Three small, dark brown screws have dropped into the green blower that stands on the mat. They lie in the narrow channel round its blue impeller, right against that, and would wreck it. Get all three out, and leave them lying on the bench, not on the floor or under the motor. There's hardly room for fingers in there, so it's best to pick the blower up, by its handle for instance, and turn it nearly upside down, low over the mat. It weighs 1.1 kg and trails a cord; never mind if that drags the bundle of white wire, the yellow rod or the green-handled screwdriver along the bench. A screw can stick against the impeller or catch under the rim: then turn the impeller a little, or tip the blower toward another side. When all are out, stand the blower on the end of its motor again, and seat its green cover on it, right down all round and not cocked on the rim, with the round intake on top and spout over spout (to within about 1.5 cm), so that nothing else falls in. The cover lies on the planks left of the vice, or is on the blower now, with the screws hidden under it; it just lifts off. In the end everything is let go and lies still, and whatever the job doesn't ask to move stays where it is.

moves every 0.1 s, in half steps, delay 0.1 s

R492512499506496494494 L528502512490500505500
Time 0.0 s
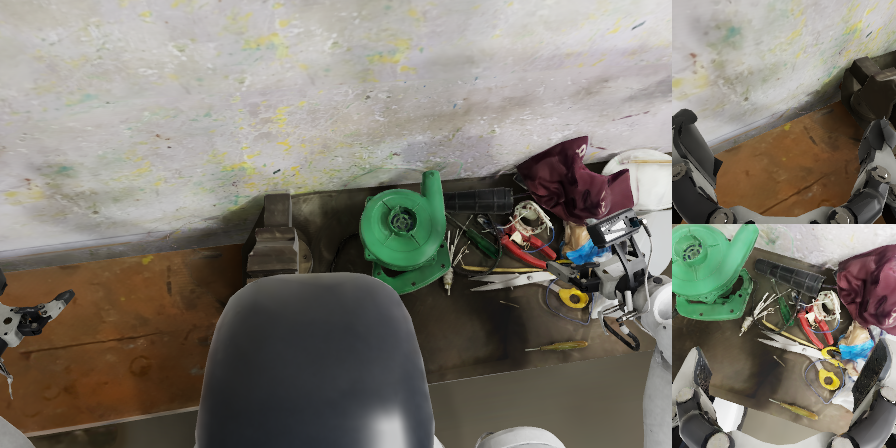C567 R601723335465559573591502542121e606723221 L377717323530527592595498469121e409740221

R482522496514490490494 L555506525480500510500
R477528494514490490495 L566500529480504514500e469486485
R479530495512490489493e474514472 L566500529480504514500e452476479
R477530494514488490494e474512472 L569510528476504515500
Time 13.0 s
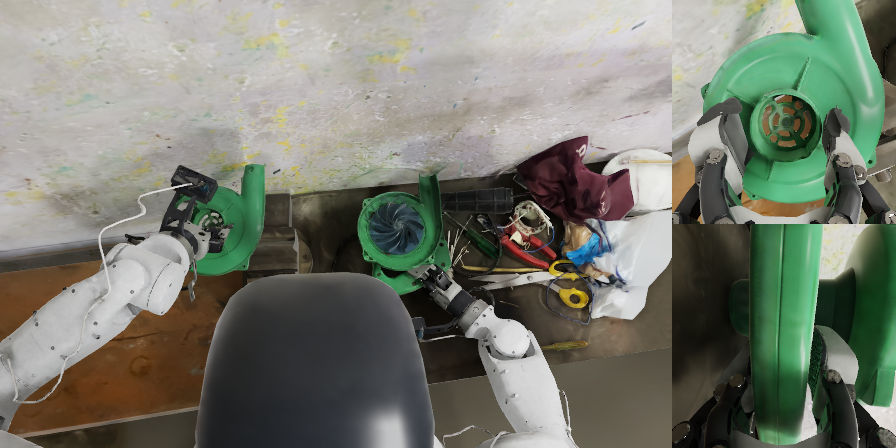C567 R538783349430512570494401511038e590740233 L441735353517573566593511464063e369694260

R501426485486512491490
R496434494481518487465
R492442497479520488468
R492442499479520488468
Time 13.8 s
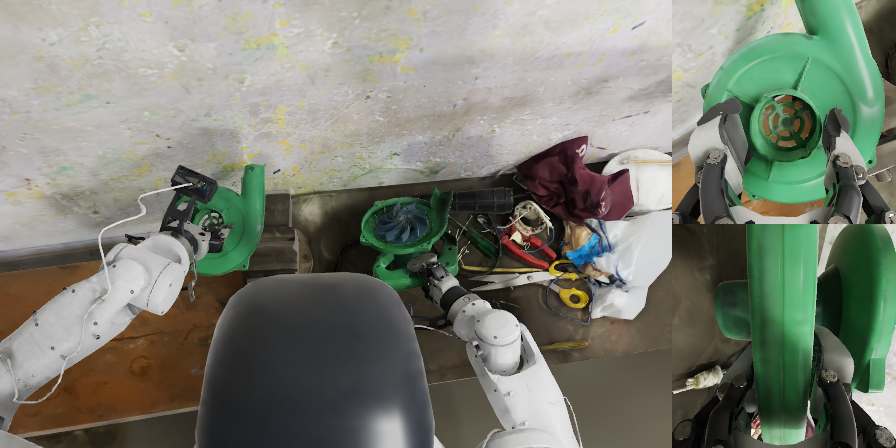C567 R539772344456553572483416552032e593736224 L441735353517573567593511464063e369694260

R481438506483522500490e460530531
R477438505483520500490
R475440504482520502490
R476440509484520503490e539490590
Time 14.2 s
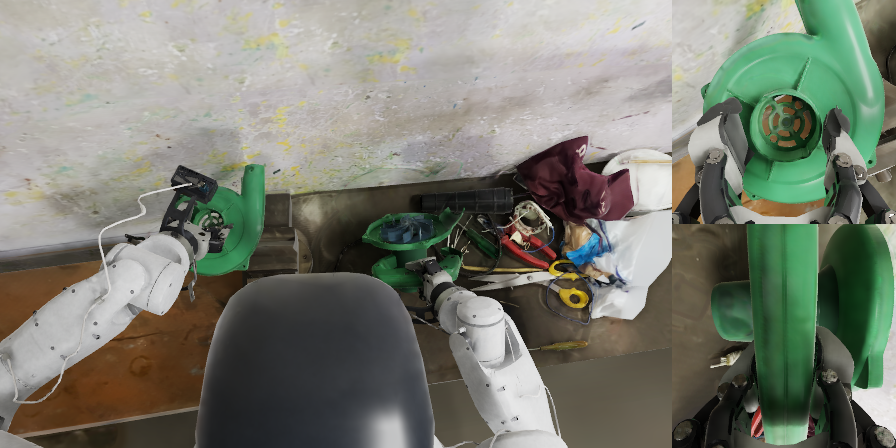C567 R538769341471570565490430571032e587741229 L441735353517573567593511464063e369694260

R481452500479520499490e530492595
R484458499475522500490e491508588
R482458498474522502490e469516584
R478460501475522504490
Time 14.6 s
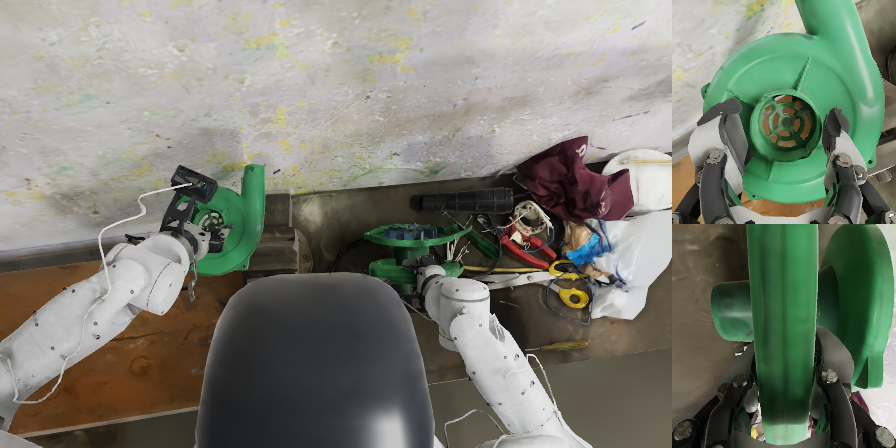C567 R537766339481583553500446584032e591739244 L441735353517573567593511464063e369694260

R480462502477522507490
R491462501478520503490e611360644
R504460508478520501490
R499456510478520503490
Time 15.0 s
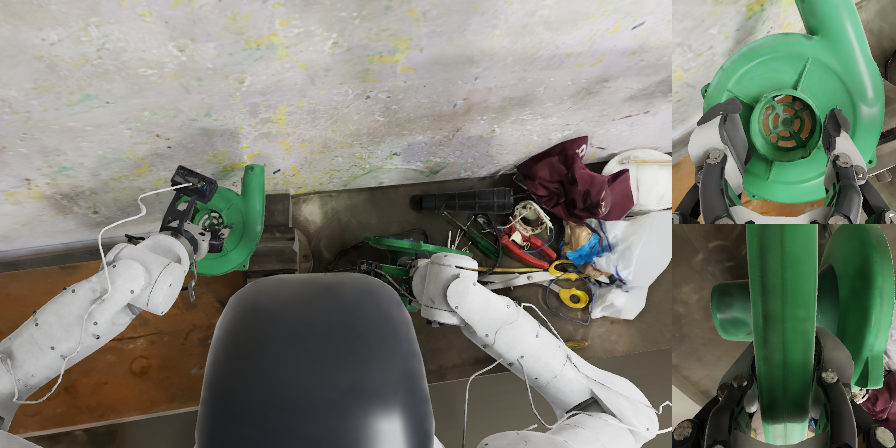C567 R534764335486593535517468593032e603724267 L441735353517573567593511464063e369694260

R491456507477520507490e519408574
R493456508478520509490
R492458510479522512490
R493464508476522513490e501448534
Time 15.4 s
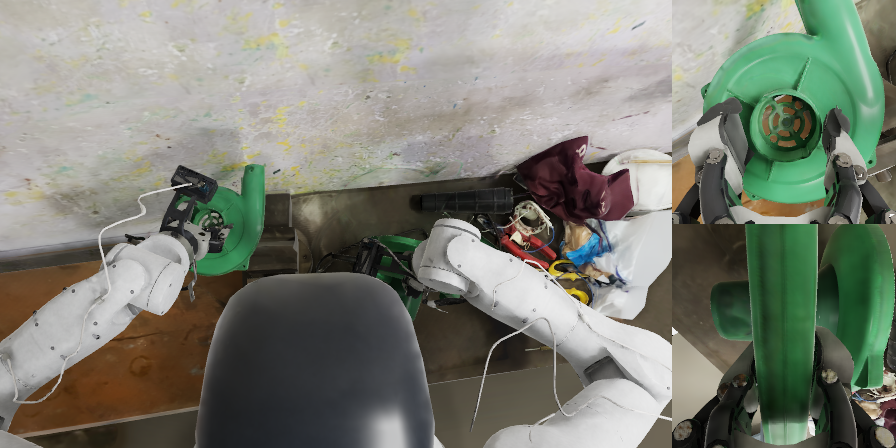C567 R534760334486598517532489594032e607708280 L441735353517573567593511464063e369694260

R495466509476522513490
R496466511478522514490
R494470511477522517490
R493472508476522519490
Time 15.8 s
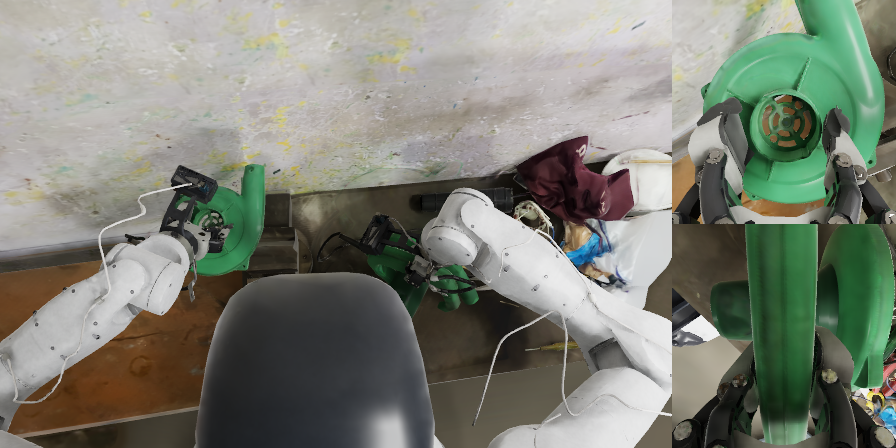C567 R535757334479598500547510588032e607702284 L441735353517573567593511464063e369694260

R497474509476522519490e506472508
R497474509476522519490e506472506
R501478511478524520490
R501482511479524523490
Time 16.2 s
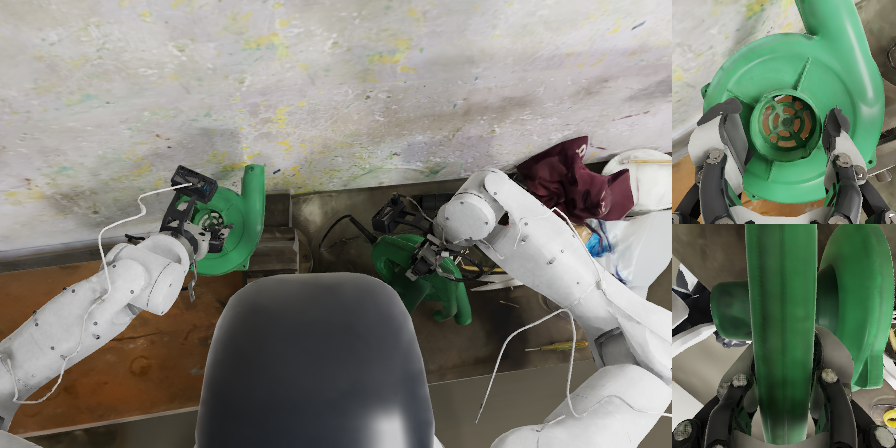C567 R536755334467593486557532575032e608699285 L441735353517573567593511464063e369694260

R499486510479524524490
R497490508478522526490e508486494
R497492508480522527490e510484495
R501494509481522525490
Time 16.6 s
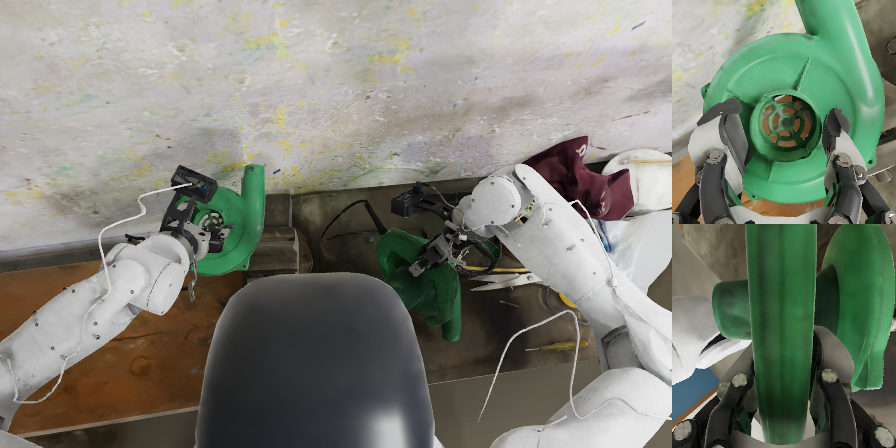C567 R538756335450583478562553558032e609698283 L441735353517573567593511464063e369694260

R499496510480524527490
R495500507481524530490
R494500506483522530490
R494500506483522530490e506504489
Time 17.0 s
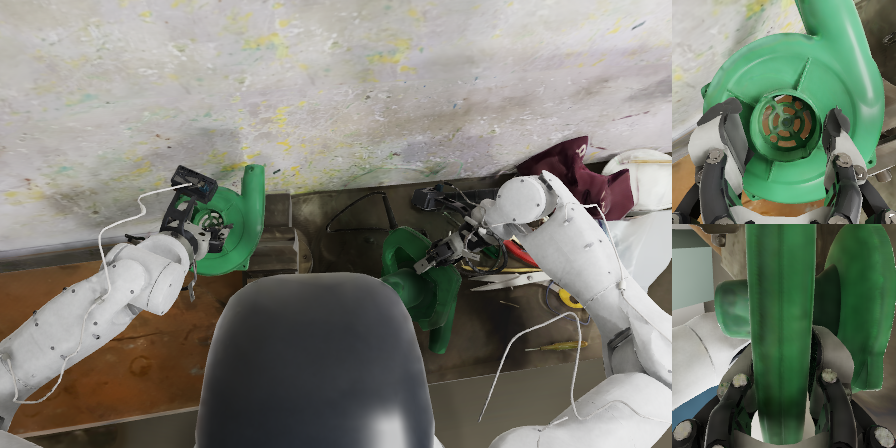C567 R540758336433570476559570540032e611699281 L441735353517573567593511464063e369694260

R491500507486522529490e505502491
R494500506489518526490
R492496506490514522490
R489494502493512519490
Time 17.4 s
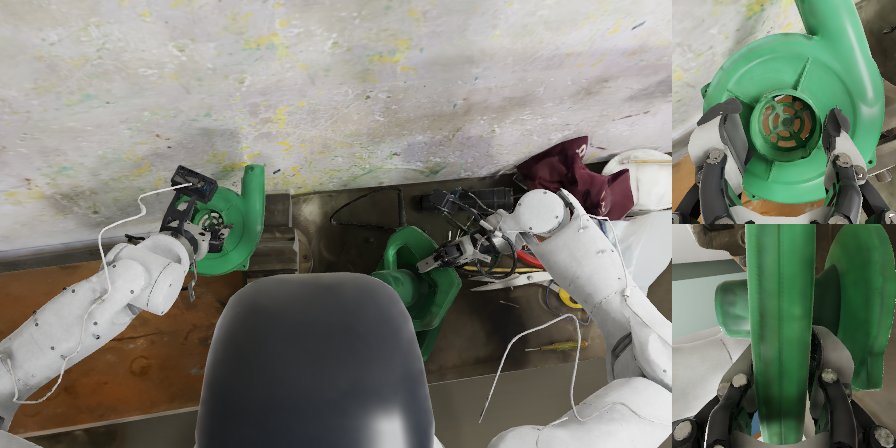C567 R540762336419556480551582524032e612701278 L441735353517573567593511464063e369694260

R485492506496512518490
R485490506495510520490
R487490508495510520490
R485486507497508516490
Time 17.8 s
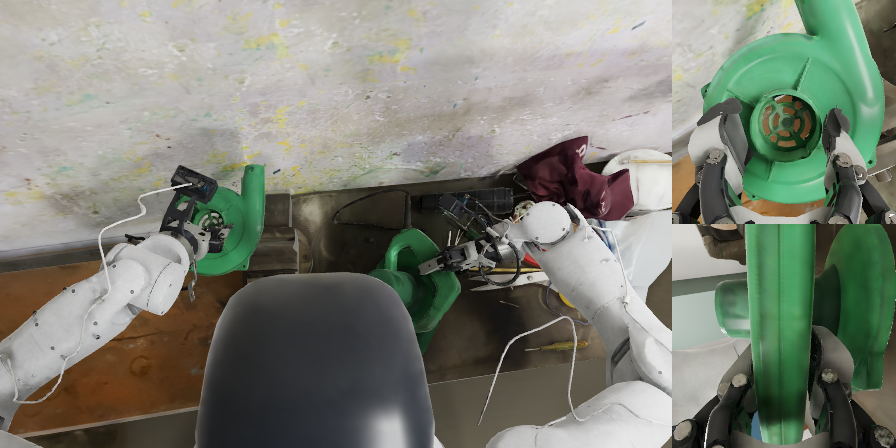C567 R541764336413547484545588517032e612703277 L441735353517573567593511464063e369694260

R481480506501504511490
R482476509502502507490
R482474509502500507490
R484476509502500507490
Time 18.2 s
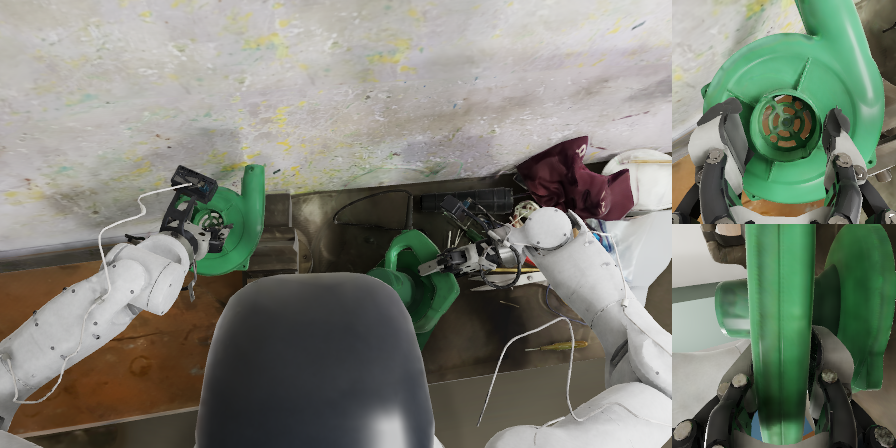C567 R541765336412545486543589514032e612704276 L441735353517573567593511464063e369694260

R484476509502500507490
R487482508
R492488504
R495492502
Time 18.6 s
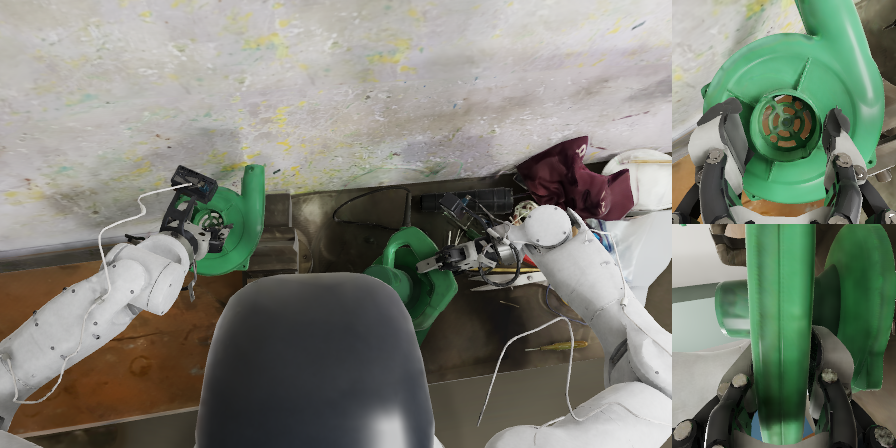C567 R539763336411543486541590514032e612704276 L441735353517573567593511464063e369694260

R497496501
hold
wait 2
R498490499506490487490
R498482499513482475490
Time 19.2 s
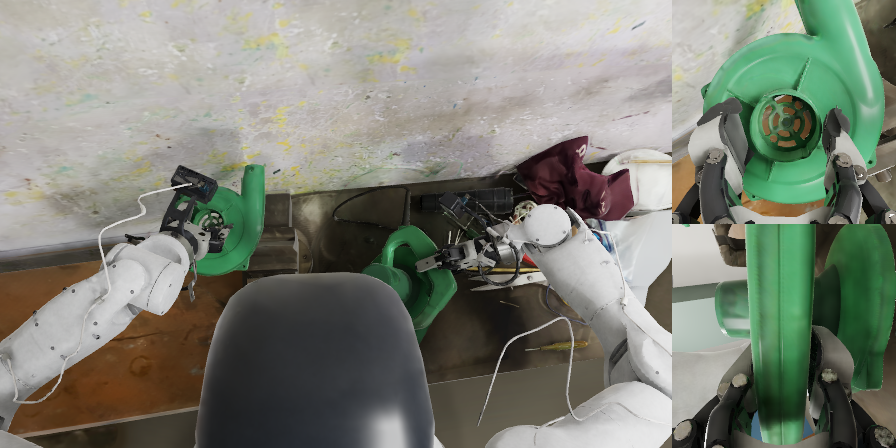C567 R539762337411544485542590515032e611703277 L441735353517573567593511464063e369694260

R498474499516476472490
R501476498516476472490
R499480496517476470490
R495480496518476472490
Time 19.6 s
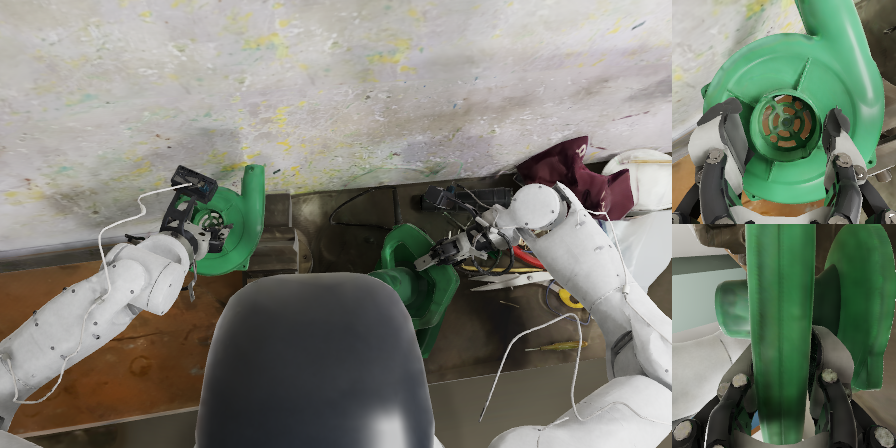C567 R539758337425562478555577532032e611699280 L441735353517573567593511464063e369694260

R493484495520476473490
R493486495520478473490
R494488494522476474490e496468518
R493490495521476476490e496466518
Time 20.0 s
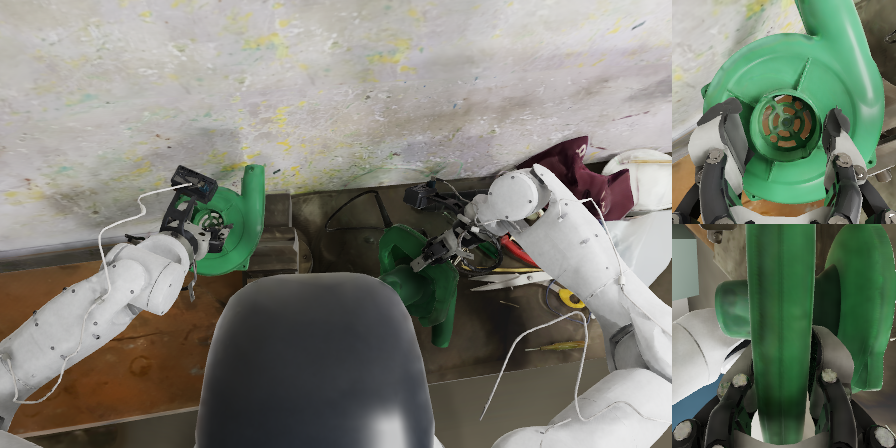C567 R537754336442578477561561551032e611695283 L441735353517573567593511464063e369694260

R495494496524476474490
R495498496526478475490
R493502495525476477490
R493504495526476479490
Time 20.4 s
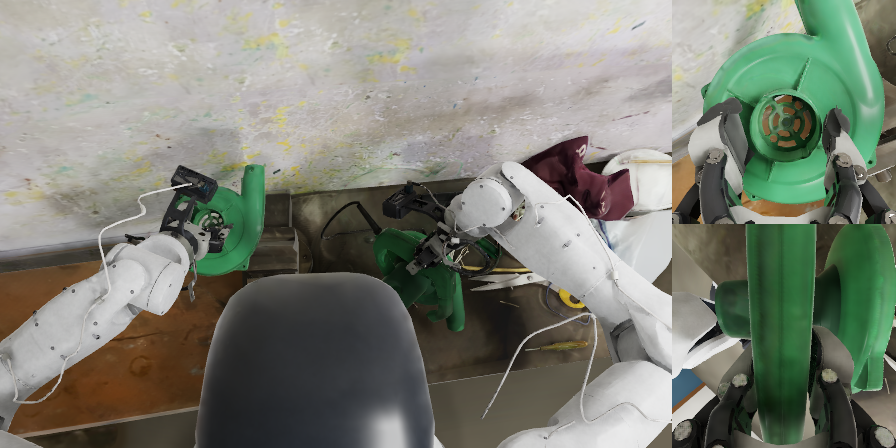C567 R536753335459590483560540570032e610690286 L441735353517573567593511464063e369694260

R495506496526478479490e499474508
R497510497528478480490e500472506
R500512500530478481490
R497514501529478483490
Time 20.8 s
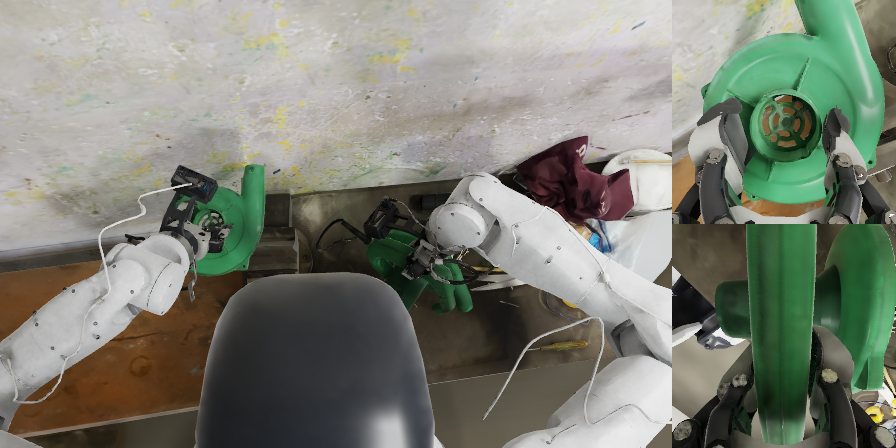C567 R534754335474596496551517584032e609687287 L441735353517573567593511464063e369694260

R500516500529478483490
R501518503531478485490
R503518503532476488490
R507520505532478488490
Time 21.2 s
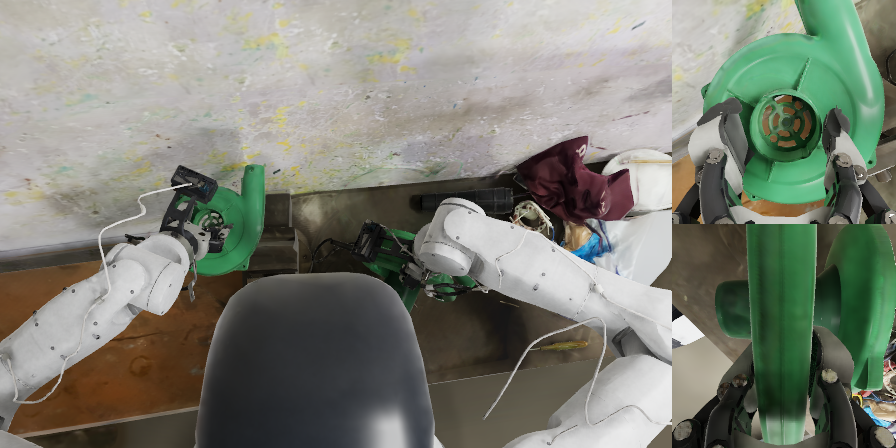C567 R533756335483598513536494593032e610686287 L441735353517573567593511464063e369694260

R511524504532478488490e512496485
R509526505531478490490e512500483
R514522509533480490490
R513518511534480493490
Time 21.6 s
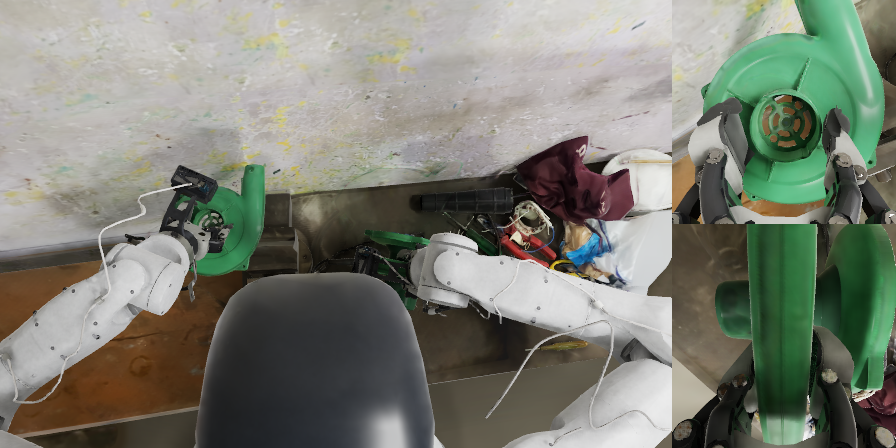C567 R533759337485593533519470593032e612686284 L441735353517573567593511464063e369694260

R513518506532478494490
R513514506533478497490
R514510509535480497490
R514510507534480499490
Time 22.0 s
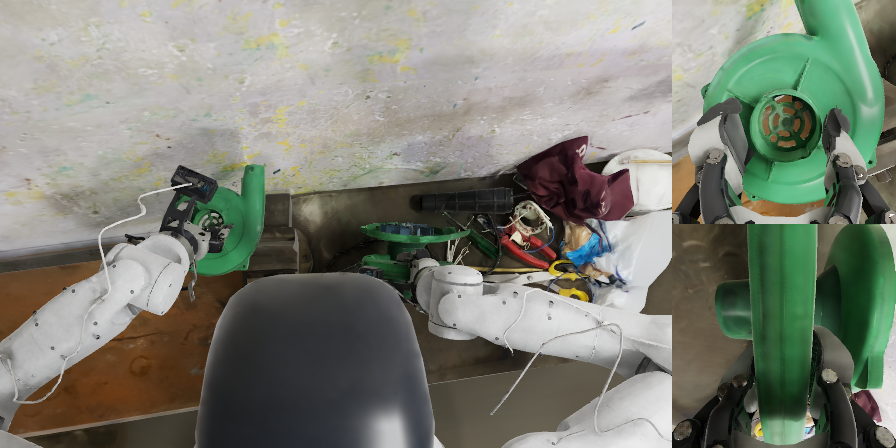C567 R534761339481583552504448585032e616688278 L441735353517573567593511464063e369694260

R514510509534480501490
R514512507534482501490
R516514508534482501490 L528498505496504499490
R514518507535480504490 L556494509492508499490
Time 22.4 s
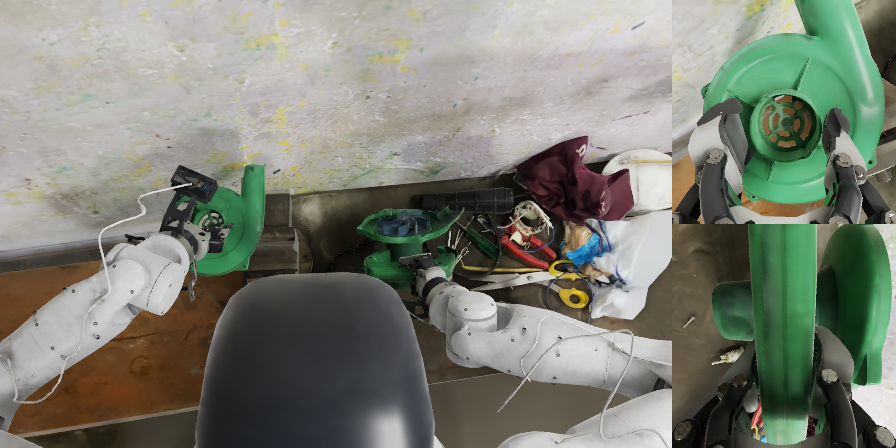C567 R535762341471569566493429570032e619689270 L441735353517573566592511464063e370695262

R516520510534482505490 L575490511492512499490
R516522508533482507490 L574488513492512499490
R513524505533480507490 L572490512490512499490
R513524505533480507490 L572488512490512499490
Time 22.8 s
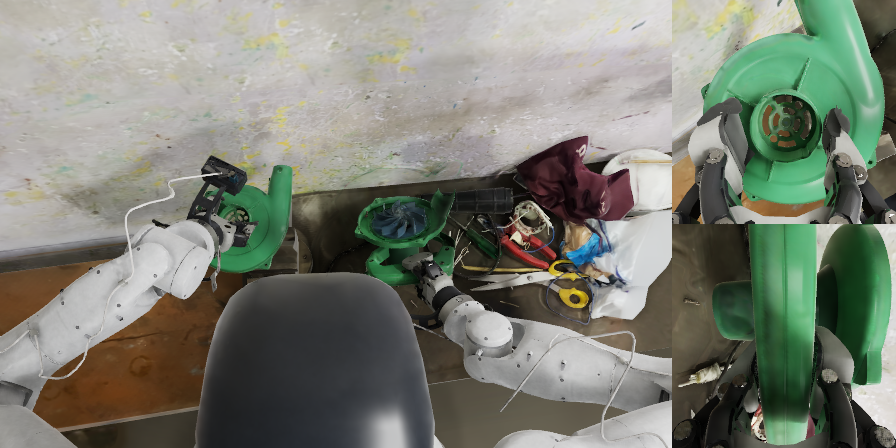C567 R536765343457549575489414550032e621690265 L454734355522577559590508456063e377697272

R511528504533480509490e494528498 L572488512490510499490
R506528502534478512490e489536507 L573490510490510499490
R503518499521486507490 L544494507494508498490
R503518499517488506490 L539494505494508500490
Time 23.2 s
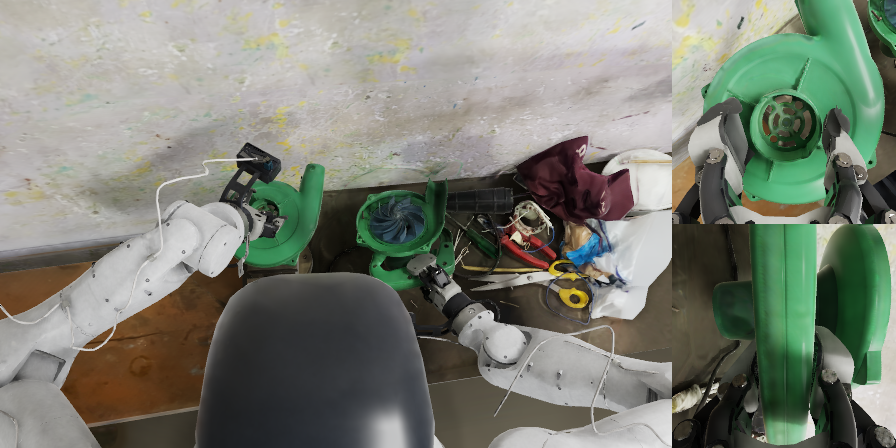C567 R538769344444530577490405529032e620695266 L468732357527581552587504450063e386698282

R497510501521484512490 L540494507494506500490
R498514499522484510490 L549492506494508498490e529478533
R502514494511490504490 L527496503e512474521
R500510494509492503490 L517496506497502501490
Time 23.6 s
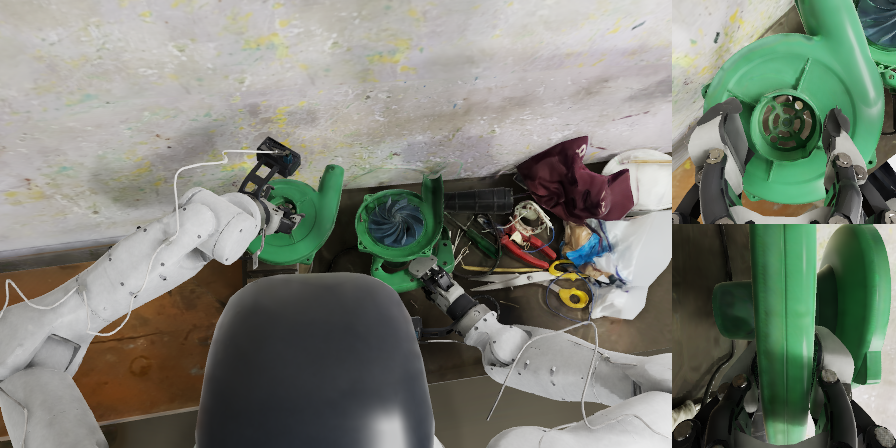C567 R538772345437518575493402518032e617699269 L475732358530583548584501446063e391696287

R496502494513490506490 L520496505497502501490
R496504494513490506490 L525498502496504501490
R498506493509492505490e494524494 L521498501
R498504493509494505490e496522488 L516498501e506476513
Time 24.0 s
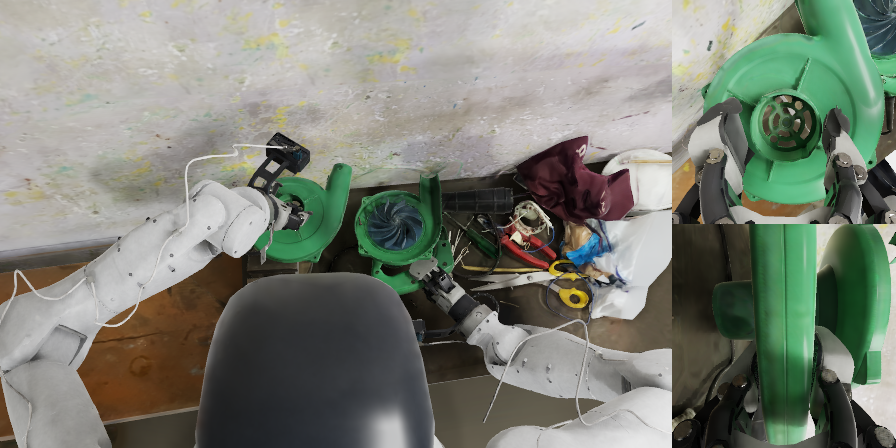C567 R538774345432512573496401512032e615702270 L479731358530584545583500445063e393694290

R499500496509496505490 L515498501498502499490e502472511
R499498497509494503490 L507496505
R497498497508494503490 L507498505499502502490
R497496497509494505490 L515498501497504501490
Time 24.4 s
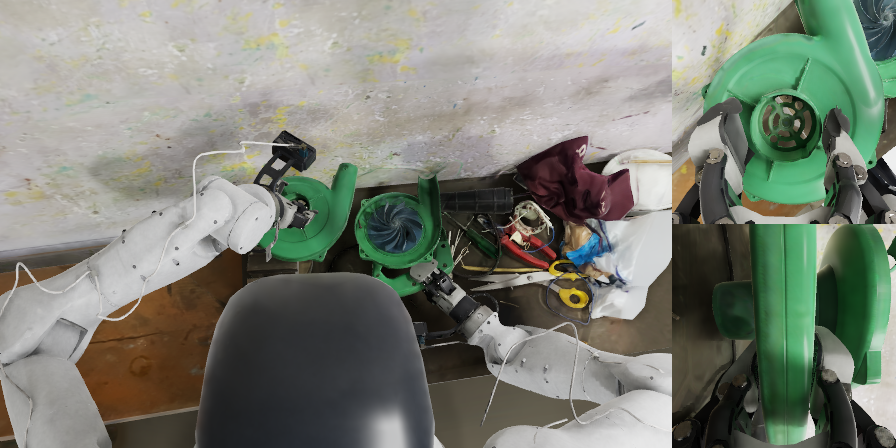C567 R538776344430508571497400509032e614706269 L481731359531584544583499444063e394691292

R498496495507496505490e498516487 L511498499
R498494495506496502490e501512484 L504500499
R500494494 Le497486501
R503494497 Le497486501
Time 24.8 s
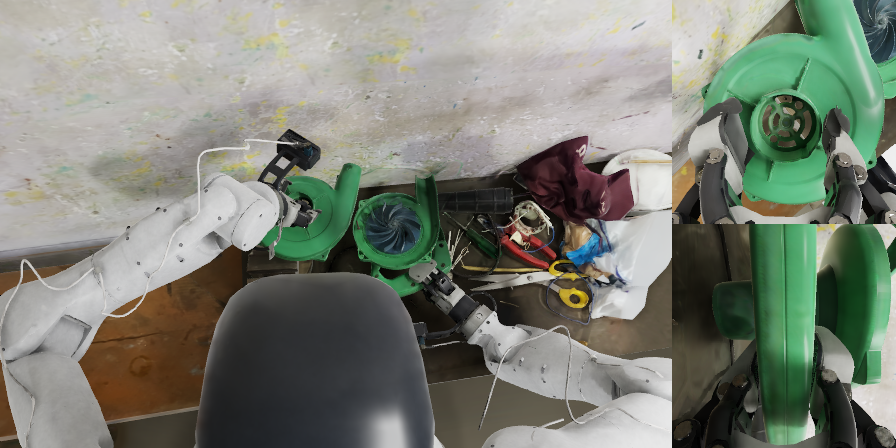C567 R538776344429506570499400507032e614708269 L483731359531585543582499443063e395690293

R501494496 L497498503
R501494498
R501496498
hold
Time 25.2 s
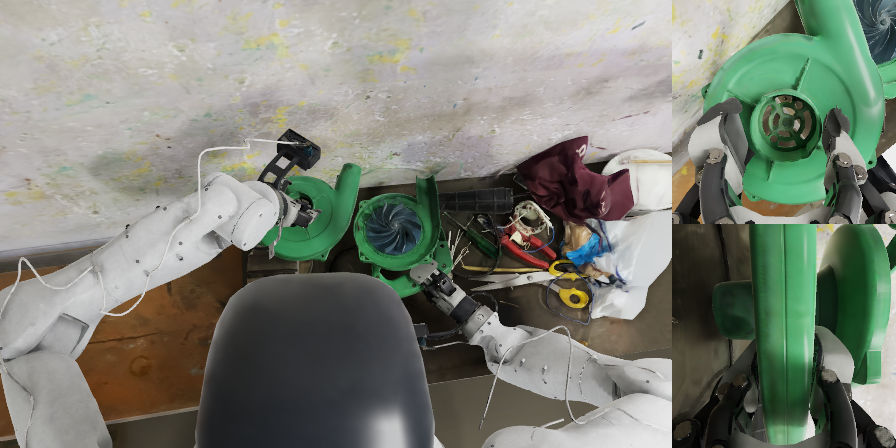C567 R538776344429505570499400506032e614708268 L482731359531585543582499443063e395689293

hold
hold
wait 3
L522504480500502500490
L544510458502504501490
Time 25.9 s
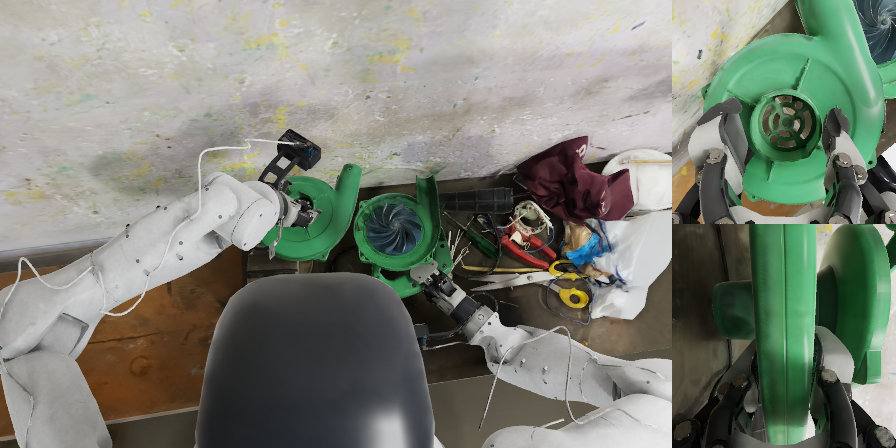C567 R538775344428504570499400505032e614708268 L483731359531585543582499443063e395689293

L554512449502508501490
L553516446500508500490
L552516448500506500490
L552514448502506501490
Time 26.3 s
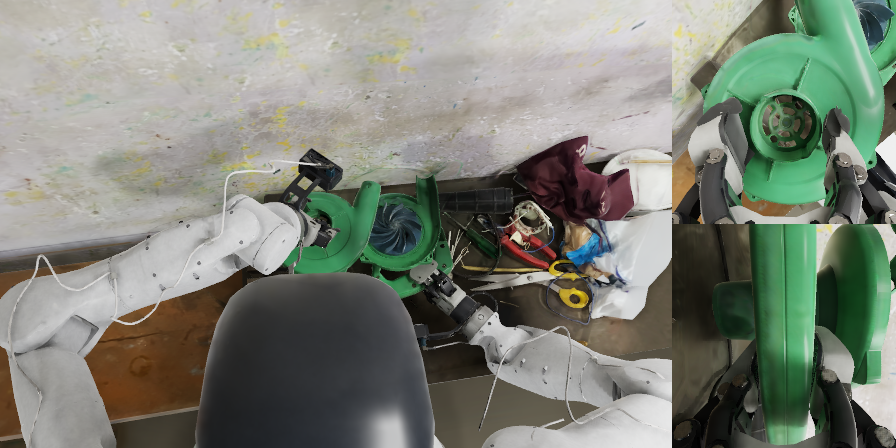C567 R538775344428504570499400505032e614708268 L492733350532584543580500440063e399690295

L552514448502506501490e527498514
L552514448500506500490e529496514
L548512453502508501490
L531506471
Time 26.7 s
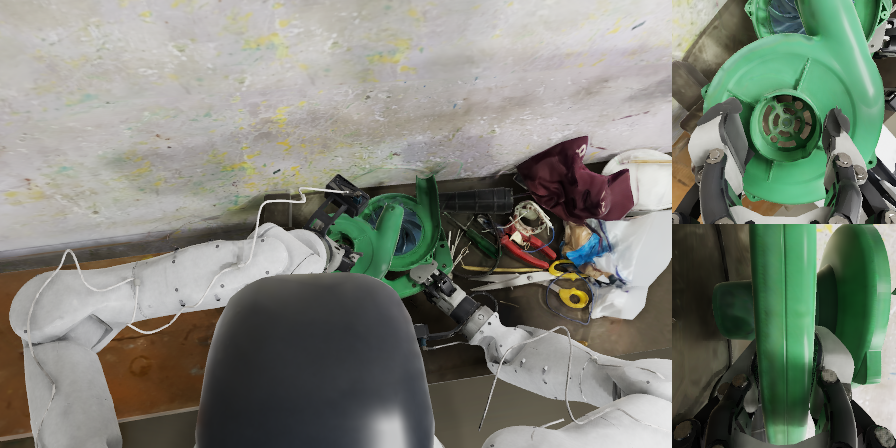C567 R538775344428504570499400505032e614708268 L502736340534584542578501437063e404690297

L526506475
L525504477500502500490
L526506475
L519504481
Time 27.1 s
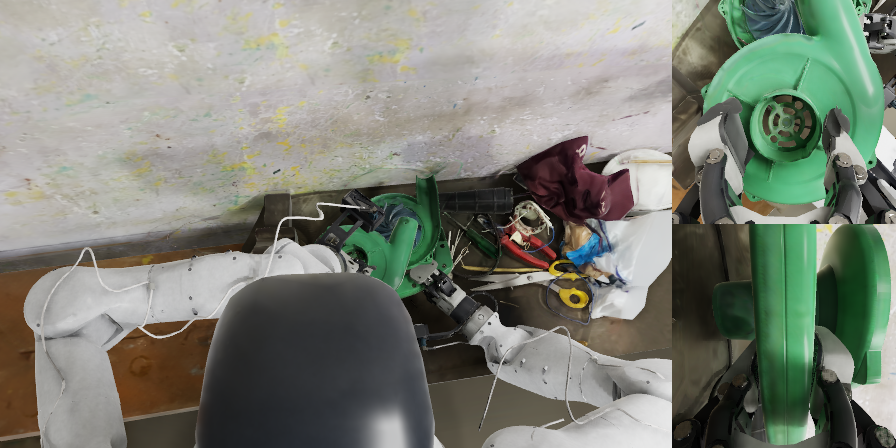C567 R538775344428504570499400505032e614708268 L507737335534584542576501436063e408691299

L514504484501502503490
L513502486
L512502489
L510502489
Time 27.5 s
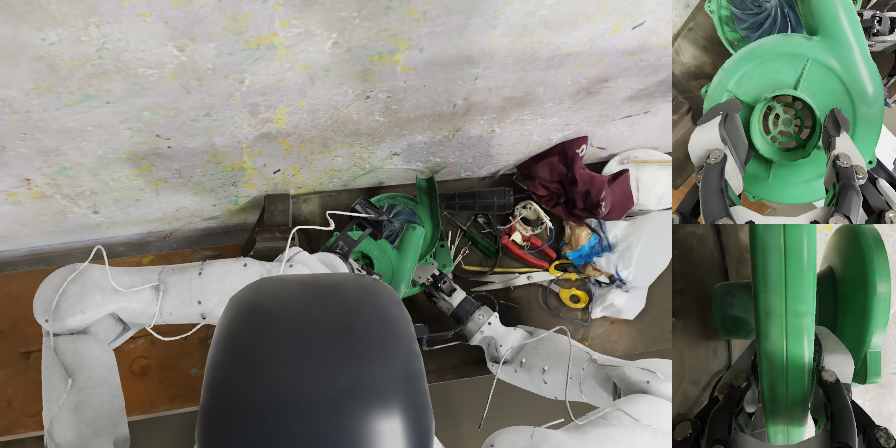C567 R538775344428504570499400505032e614708268 L510737332534584542576502435063e410691300

L510502489
L510502489500502500490
L507500492
L503500497
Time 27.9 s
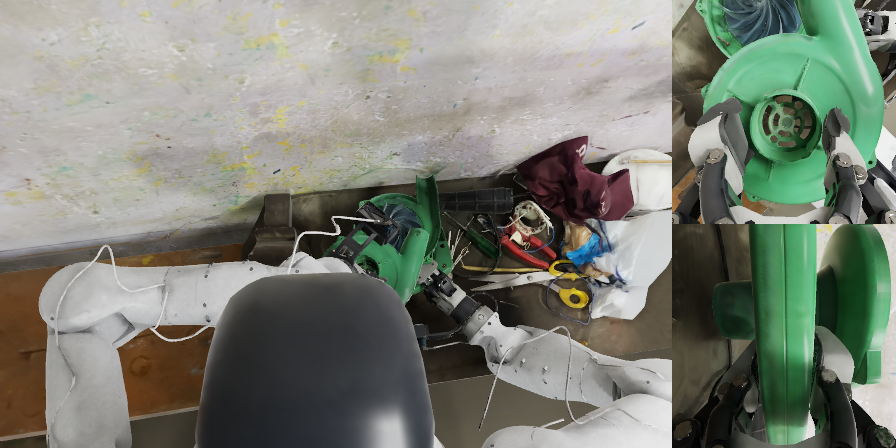C567 R538775344428504570499400505032e614708268 L512738331534584542576502434063e412691300

hold
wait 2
L474494508503498499490
L445486517504494499490
L431482523504490499490
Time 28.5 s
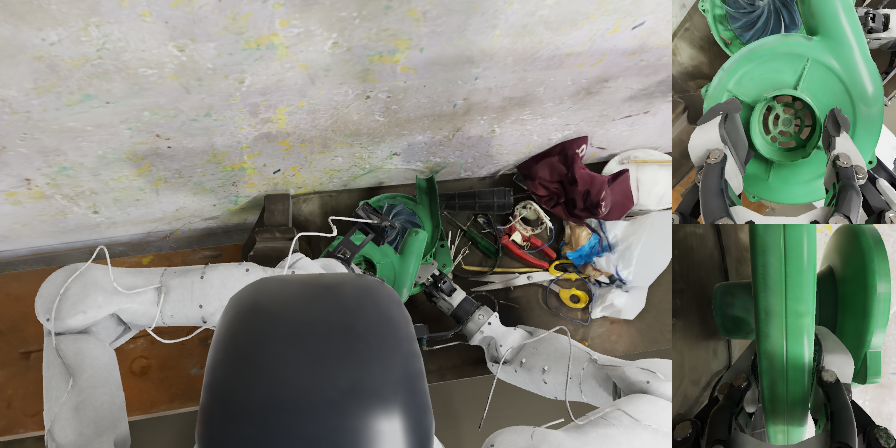C567 R538775344428504570499400505032e614707268 L509737331534584543576502435063e409691299

R500490500491506495490 L433482521506490500490
R500480500484512490490e525474471 L431482523506490500490
R497468501484514490490e526470467 L433482523507490498490
R496468501484516492490 L433484523507490498490
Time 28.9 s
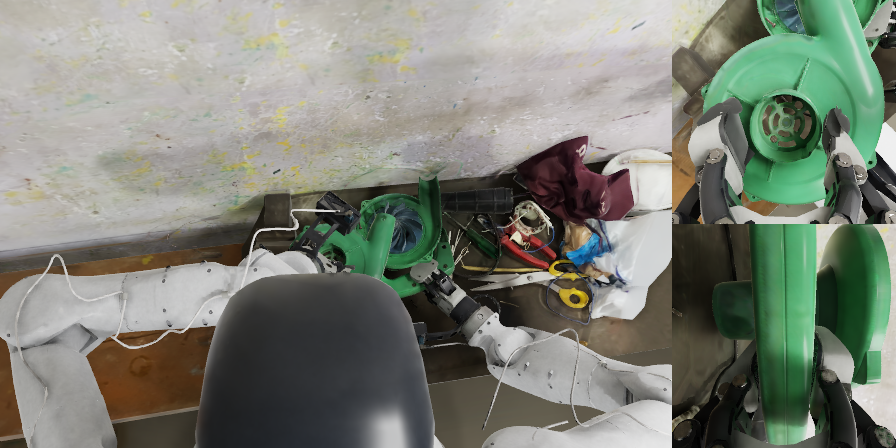C567 R538774344433514573494401513032e617704265 L495734336531582548580505440063e398689295

R495478496480514491490 L429492522504490499490
R493478495482512492490 L431496521504492499490
R492470499484514492490 L431500521504492499490
R492472499482514492490 L430504520504490499490
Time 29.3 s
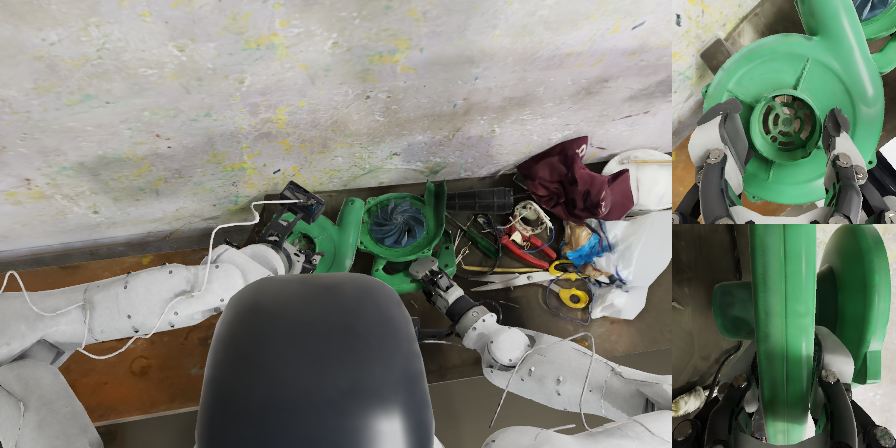C567 R538771343443529577490404528032e620699261 L482732340528580554584507446063e388688288

R492476497481512493490 L430506520504490499490e459518454
R492476499481512493490 L430506520504490499490e462520451
R492476499481514493490 L430508520504490499490
R492476497481512493490 L430508520504490499490
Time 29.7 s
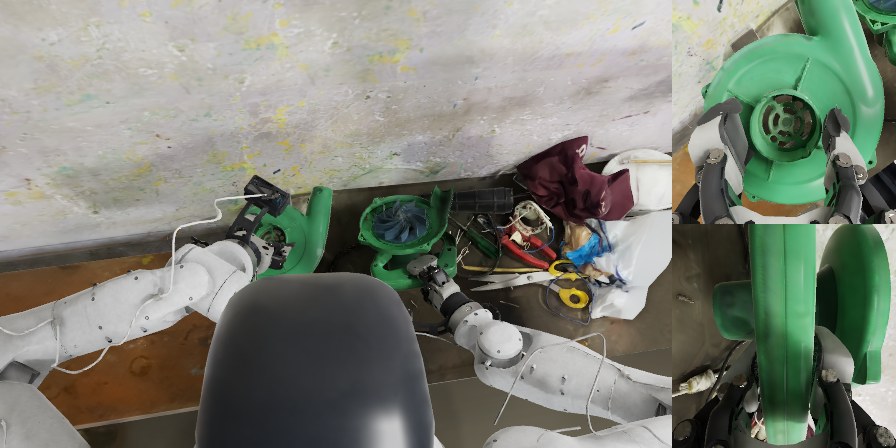C567 R538768342453544577488411543032e622695260 L468733345525577558587509451063e379690279

R491478497481512493490 L430508520504490499490
R491480497481512493490 L428508519504490499490
R488480498481512493490 L430506520506490500490
R484480497480510495490 L427506521506488500490
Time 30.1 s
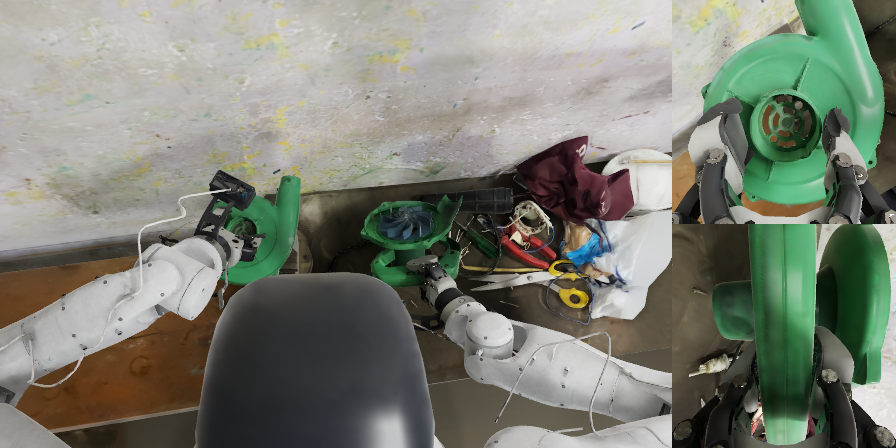C567 R538766341464558573490419558032e622694261 L455734349521575563590510457063e373689270

R486482497480510497490 L427508521504488499490e478504454
R488484498480510495490 L427508521504490499490e481504457
R487486495476512496490 L457506513503494499490
R485486495472516497490 L482504502
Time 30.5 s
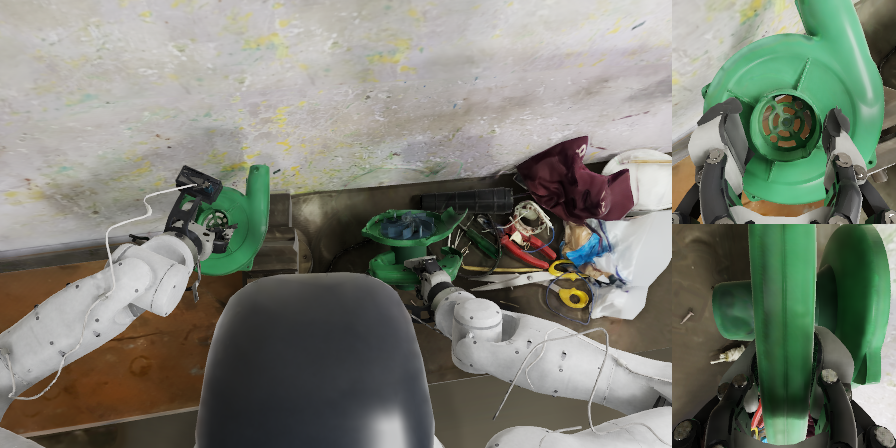C567 R537764340473570566495431572032e620695265 L442735353518572567592512463063e369689262

R485486495471518498490
R484486497471516498490e476522538
R487486495470516500490e475522536
R489488496470518502490
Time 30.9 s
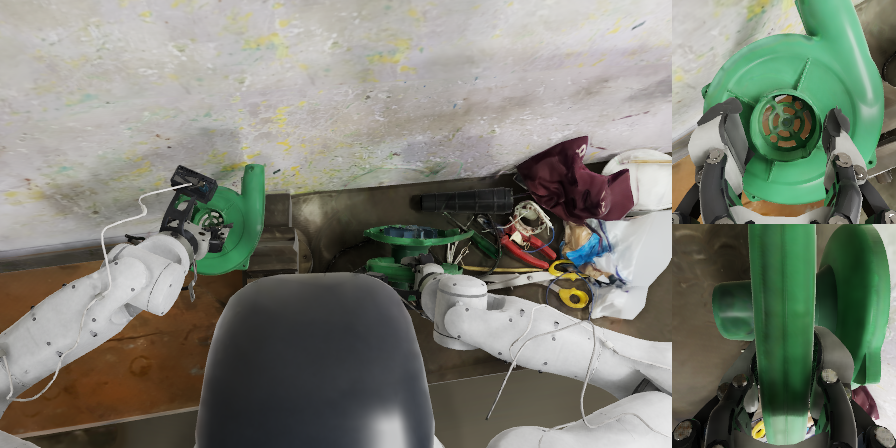C567 R536763338482584551506449586032e616698272 L441735354517572567593511464063e368689261

R489488494467518503490
R490480499469520504490
R491474501473520505490
R491476501472518507490
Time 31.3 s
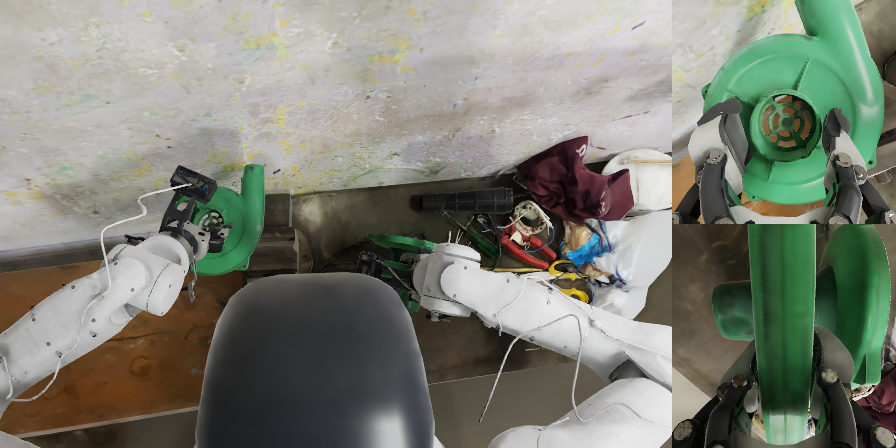C567 R534761335486594532522472593032e612700279 L441735354517572567593511464063e368689261

R493480502471518509490
R495480502471518509490e488476528
R499482504471518511490e492470523
R502484505471518511490
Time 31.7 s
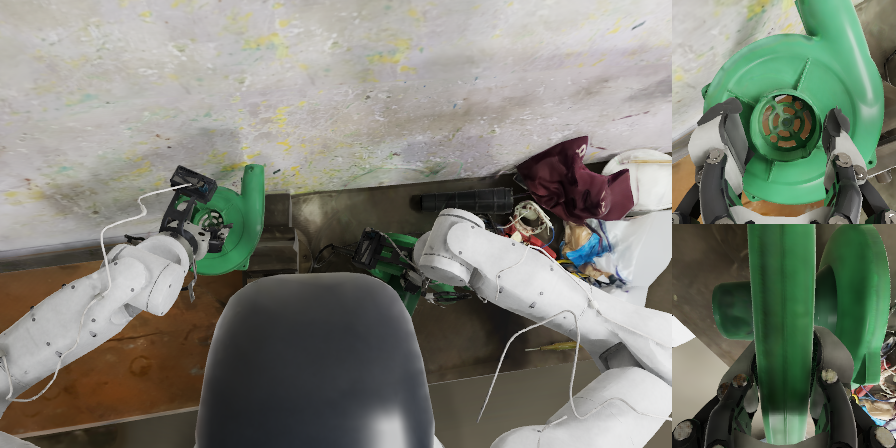C567 R533757334483598513538495592032e609698284 L441735353517572567593511464063e368689261

R506488506473520512490
R505488504472520514490
R504488506473520518490e502478505
R504490506473520518490e505474504
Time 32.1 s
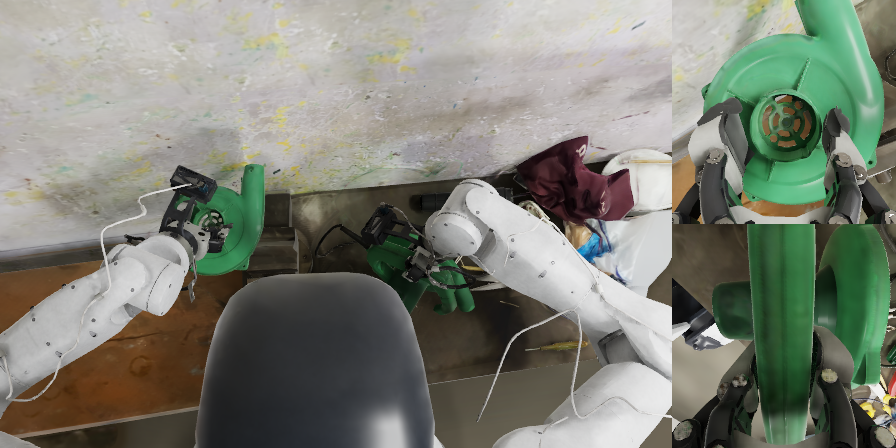C567 R534755334474596496552518583032e608696285 L441735353517572567593511464063e368689261

R513496506474520519490
R515500505474520519490
R512504502473520522490
R508506503475520523490
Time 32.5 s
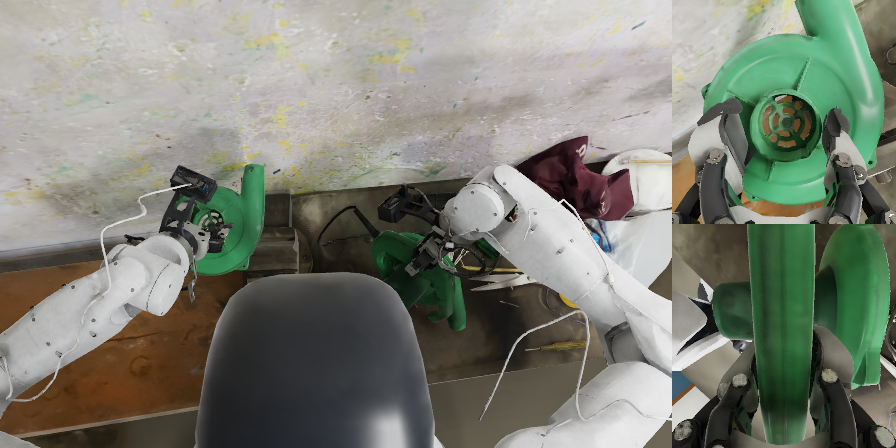C567 R536754336460590484561540569032e609693285 L441735353517572567593511464063e368689261

R509510503476520526490e507496492
R508512503478520526490e508494490
R512516502478520526490
R510516501480520527490
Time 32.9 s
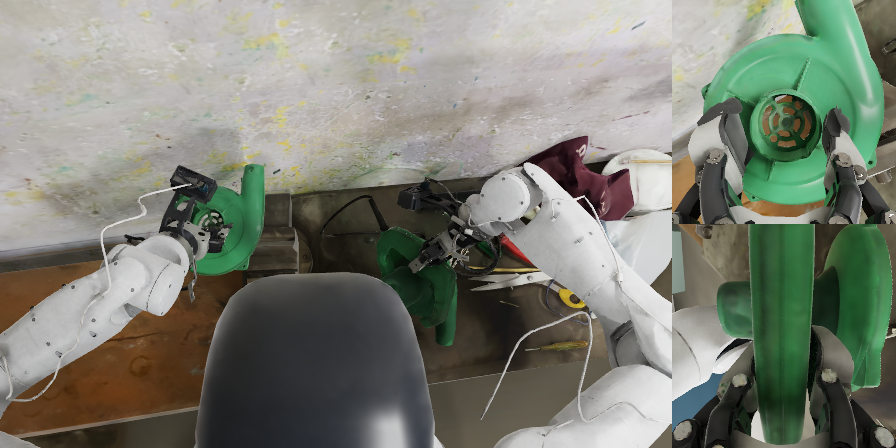C567 R537755336442578478562560550032e611694283 L441735353517572567593511464063e368689261

R507522498479522529490
R504520499481522531490
R502518501483520530490
R503518499487516525490
